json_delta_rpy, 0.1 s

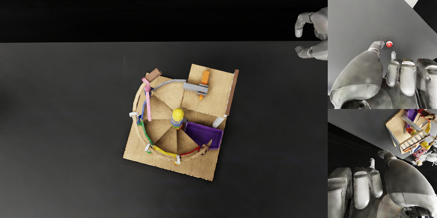R 583 -268 250, 2 26 -97, -100 6 0, 24, tips -48 -78 195, -44 -109 195, -26 -77 96, -8 -80 90, 10 -86 79. L 410 537 34, 6 26 -96, 97 -25 0, 38, tips -50 72 195, -48 120 196, -25 79 99, -6 81 93, 14 87 84. Camera 260 33 1030, 20 0 -98, 2 -100 0

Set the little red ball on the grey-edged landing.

{"right": {"grip": 0.27}, "left": {"position": {"x": -0.2, "y": 0.1, "z": -1.4}, "grip": 0.32, "thumb": {"thumb_x": 0.8, "thumb_y": 1.6, "thumb_z": -0.5}, "index": {"index_x": 0.8, "index_y": -2.0, "index_z": -0.5}}}
